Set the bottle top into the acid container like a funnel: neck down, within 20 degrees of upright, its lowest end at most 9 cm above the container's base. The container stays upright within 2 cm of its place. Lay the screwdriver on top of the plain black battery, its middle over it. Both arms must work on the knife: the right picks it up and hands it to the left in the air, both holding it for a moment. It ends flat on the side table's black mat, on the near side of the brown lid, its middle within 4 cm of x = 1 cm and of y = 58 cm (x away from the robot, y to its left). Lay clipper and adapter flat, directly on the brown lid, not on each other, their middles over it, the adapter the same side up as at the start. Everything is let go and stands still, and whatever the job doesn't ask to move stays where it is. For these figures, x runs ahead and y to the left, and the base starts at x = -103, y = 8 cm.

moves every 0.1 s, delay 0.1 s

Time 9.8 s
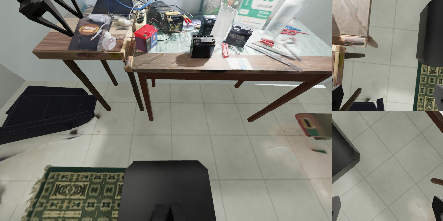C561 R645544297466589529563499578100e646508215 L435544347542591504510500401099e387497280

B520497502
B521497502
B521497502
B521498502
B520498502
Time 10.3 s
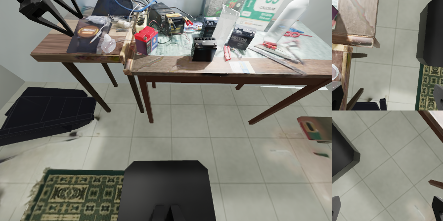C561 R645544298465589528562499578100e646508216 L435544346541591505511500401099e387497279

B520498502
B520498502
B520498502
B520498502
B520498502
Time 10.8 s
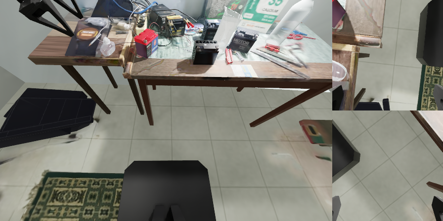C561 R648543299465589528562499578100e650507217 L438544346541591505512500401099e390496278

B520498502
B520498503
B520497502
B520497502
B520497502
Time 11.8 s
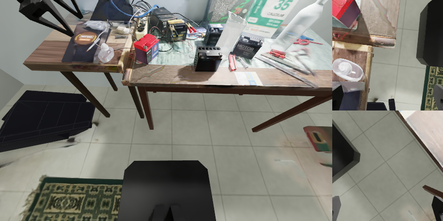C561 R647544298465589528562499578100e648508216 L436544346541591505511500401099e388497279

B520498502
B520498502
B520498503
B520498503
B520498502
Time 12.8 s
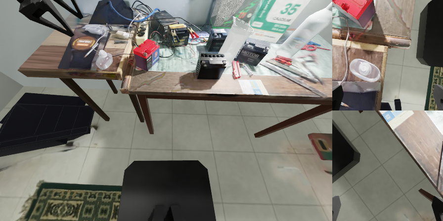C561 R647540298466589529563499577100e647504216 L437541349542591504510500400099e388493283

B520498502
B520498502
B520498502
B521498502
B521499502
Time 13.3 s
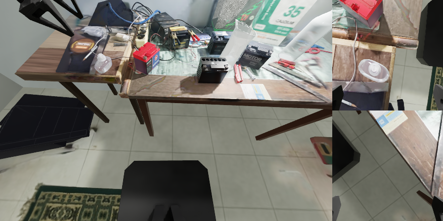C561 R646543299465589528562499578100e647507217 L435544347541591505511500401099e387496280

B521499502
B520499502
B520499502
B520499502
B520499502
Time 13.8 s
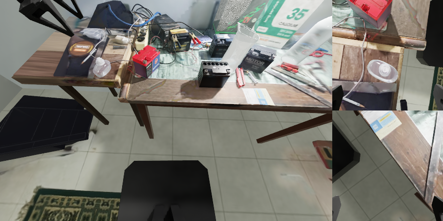C560 R645541302465589528562499578100e646505220 L434542350541591505511500401099e386494283

B520499503
B520499503
B520499502
B520499502
B521499502
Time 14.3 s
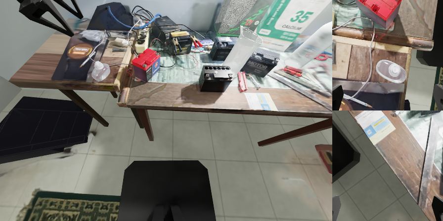C560 R647543299466589528562499578100e648507217 L436543347541591505511500401099e388496280

B521500502
B521500502
B521500502
B520500502
B520500502
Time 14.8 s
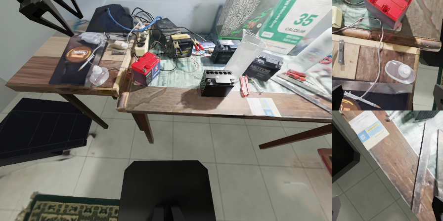C561 R646548295466589528563499578100e647512213 L436548344541591505511500401099e388501277

B520500502
B520500502
B520500503
B520500503
B520500502
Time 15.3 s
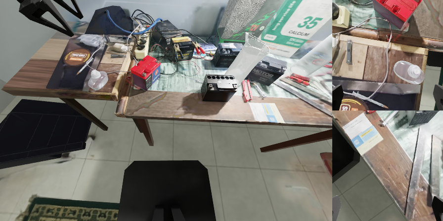C560 R647546300466589529563499578100e648510218 L437547350542591504511500401099e389499283

B520500502
B521500502
B521500502
B521500502
B521500502
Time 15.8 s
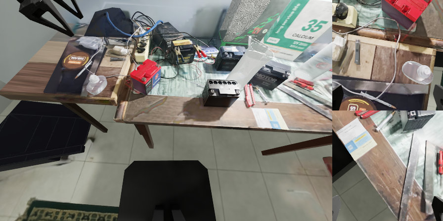C561 R646544298466589529563499578100e646509216 L436545348542591504510500401099e387497281

B520500502
B520500502
B520500502
B520500502
B520499502
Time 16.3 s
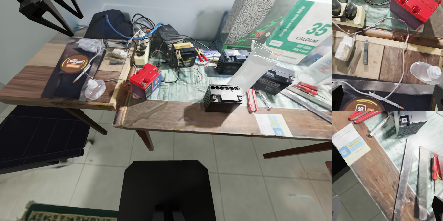C561 R646542299465589528562499579100e648507217 L435543345541591505512500401099e388495278

B520499502
B521499503
B521500502
B521500502
B521500502
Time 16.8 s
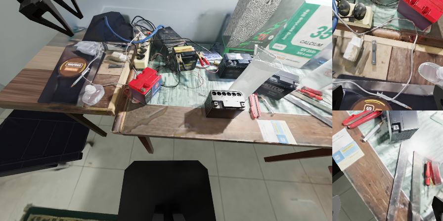C561 R642546299466589529563499578100e643510216 L432547348542591504511500401099e384499281

B520500502
B520500502
B520500503
B520500502
B515500502
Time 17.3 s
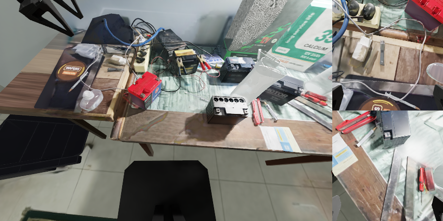C561 R646543301465589528562499578100e648507218 L436544348541591505512500401099e388496280

B510500501
B506501501
hold
hold
hold
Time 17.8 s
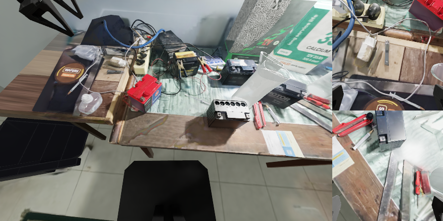C561 R646539299466589529563499578100e647503217 L436540348541591504511500401099e387492281

hold
hold
R508511503501500501460 L503508500500500500460
R515523506503500502460 L506518500500500501460
R523532507501501502460 L510525499499501502460
R522530508502501503460 L513530497498502502471
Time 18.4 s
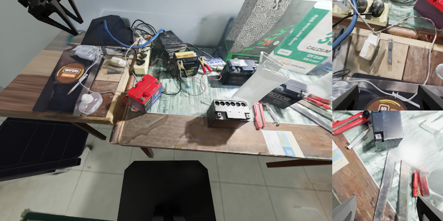C561 R650547300463588531561498579049e647503220 L436545349539592506512501401048e387494282

R523529510502502503474 L516528497498503501487
R517516508502502502490 L516519497499503501500
R516515509503502502500 L516520498499503501500
R517521509504500502500 L516523498499503501500
R519523511504500503500 L517530498498502502500
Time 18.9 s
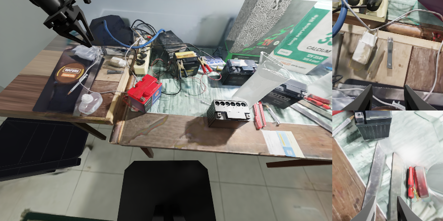C561 R659562303460585535562498578023e647503228 L439556350535593505512501401034e388500284

R512514511503500502500 L515522497499503501500
R510517510502500502500e497490525 L515519497499503500500
R513521509503500502500e496489530 L513518499500502501500
R516522506502499501500 L515522497499502501500
R515519503499499500500 L515518496498503500500
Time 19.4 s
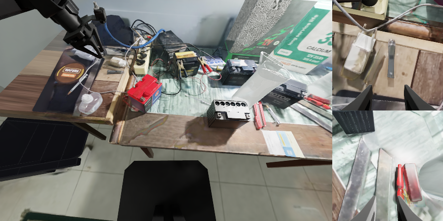C561 R665572307455580540562495579023e646501239 L442567351532595505512501401034e390505287

R511514503 L513512496499503500500
R511515499498501499500 L510510499
R509511499 L509509497
R508511498e494495522 L509508497
R506509500499500499500e493494524 L509507497
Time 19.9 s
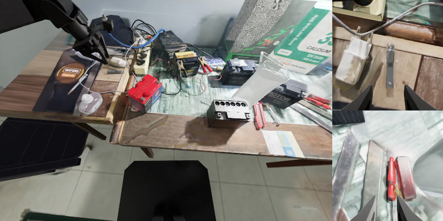C561 R669578309454578542563495578023e644501249 L444571350531595504511501401034e391507289

R506503502 L509506498499502500500
R505501505501500500500 L509507497
R505503504 L509507498
R505506500 L507507498
R503502500 L506504498
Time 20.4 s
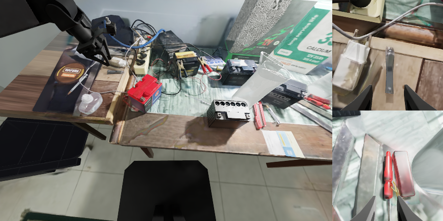C561 R671580310454579542562495578023e642501256 L445573350531595503510500401034e392508290

L506502498
L505502498
L505502498
L505502498
L505502498
L503500499
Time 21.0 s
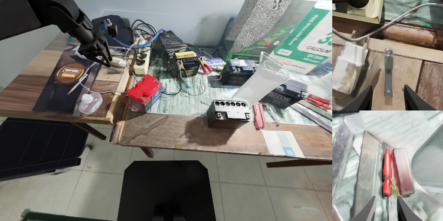C561 R672580310454579541562495578023e641502257 L446574350531595503510500400034e392509290

L502499499
L502499499
L501499499
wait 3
R496508503501499500500 L502508501
R493515505 L503515501
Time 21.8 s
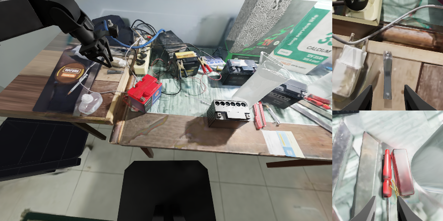C561 R671581311454578543562494578023e641502259 L447575350531595503509501400034e392510290

R493514503 L504515499
R494510505e494502515 L500511500
R495509506e493502518 L498507503
R498511498496498498500 L499508502
R500505501 L498507502
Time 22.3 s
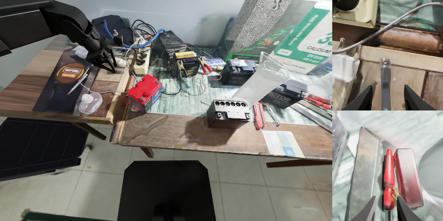C561 R669588313454579541561495579023e639505264 L449581349531595502507500400034e393513291

R501506499 L497506503
R501507498 L496505504
R500505500e494503513 L496506503
R500505501e493504515 L496507503
R501504496497498498500 L496503503
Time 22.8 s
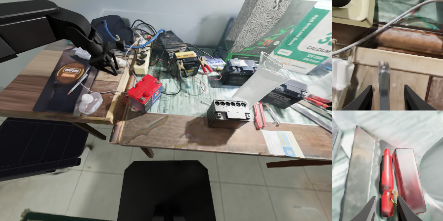C561 R669593311454579540562496579023e638507267 L449585349531595502507500400034e393515292

R501497502 L497500503
R501496502 L497498504
R501496501 L497498503
R501496502 L496498503
R501496502 L496498503
R501497501 L496499503
R501497501 L497498502
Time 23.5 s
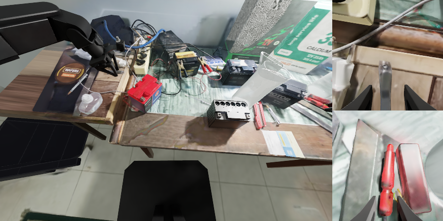C561 R669593312454579541561495579023e637508269 L448586350531595502508500400034e394516292

L499498501
L499498501
L500498500
L499498501
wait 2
R499499500500500500477 L500499500500500501466
R499499500500500500477 L500499500500500501466
R499498500500500501490 L501499499500501500480
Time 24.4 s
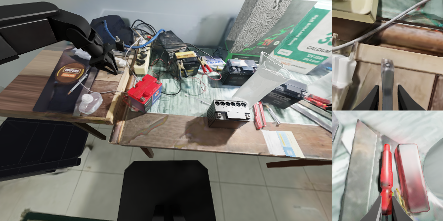C561 R669592312454579541561495579010e637508269 L448586350531595502509500400012e394516292

R499498500501500501491 L501499499500501500489
R500500500500500500491 L500499500500500500489
R500500499500500500491 L500499500500500500489
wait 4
R500484499 L500485500
R499470498 L500471500
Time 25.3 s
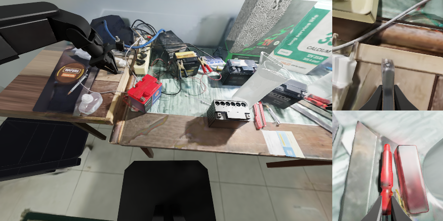C561 R669592312454580540561495579009e638505266 L448585350531595501510498400012e393514291

R493453499 L485460500
R486450494 L472460496502502500490
R476456497503500503492 L457478493
R472466500503499503492 L453493493500499501490
R468470500502498504492e508493459 L455500494
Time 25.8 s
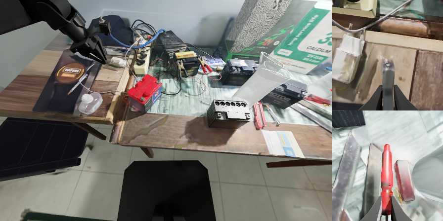C561 R664571310457581540562495578009e642493248 L438572348531595501504500400012e389508287

R478477502503498503492e504495475 L468499498
R474485505502498502492 L466498498501498500490
R468492506 L463499496
R460489509502497503492 L456499495500498499490
R471492506501496502492e500498493 L464500496499497500490
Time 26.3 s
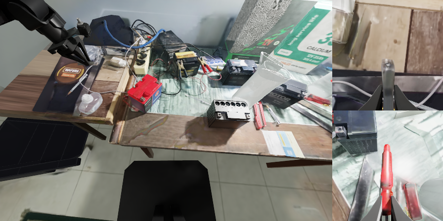C561 R651563312455579541562495578009e645492237 L423572345530595501500500400012e385509282

R471496508501497502492e498492500 L467500497499496499490
R468499511499498500492 L465500495500499499490
R460496513500495500492 L457501494
R470496508500496500492 L467500495500496499490
R470499506499497500492 L476501496500497499490
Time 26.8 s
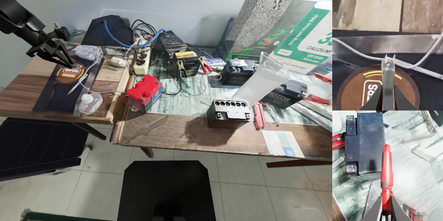C561 R638562318453578541560494580009e644489237 L408574343532595500502499400012e382511279

R468502508 L480503499
R464499509498496500492 L486505496
R470501505498495500492 L484505496
R479507503498497500492 L491506496
R484509503 L494507496
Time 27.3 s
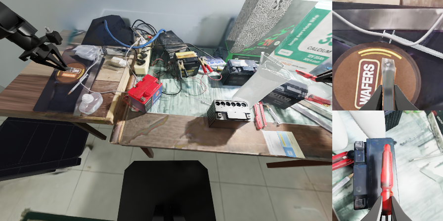C561 R627563322453579541559493581009e642485241 L402576343531595501502500400012e382509278

R487511501 L496510495e500492499
R488507501 L497509495e501488500
R492503501 L493503493498501503490
R494503500 L496499497
R496505500 L497502498
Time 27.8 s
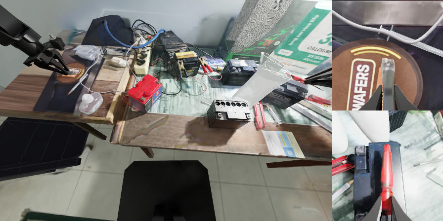C561 R624567323453579540559494581009e641486244 L401580343531595500502499400012e383507279

R497507499 L498505498e501491501
R497508499 L499507497e502490502
R497506499 L497504495
R497503499 L500499498
R497500500 L500498497
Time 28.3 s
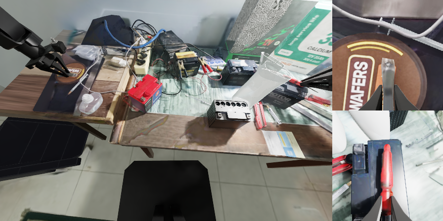C561 R623570323452578540559495581009e641486246 L401583342530595500503499400012e383506280

R497500499 L500498498
R497500499 L500498498
R497500499 L500498498
R498499500 L500498499
L500498499
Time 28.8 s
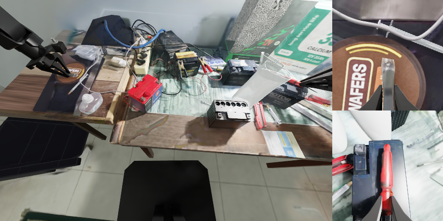C561 R623570323452579539558495581009e641486246 L401583342531595500502499400012e383506280

hold
L499498500
hold
L498499499
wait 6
R500499500500499500540 L500499500500500500540
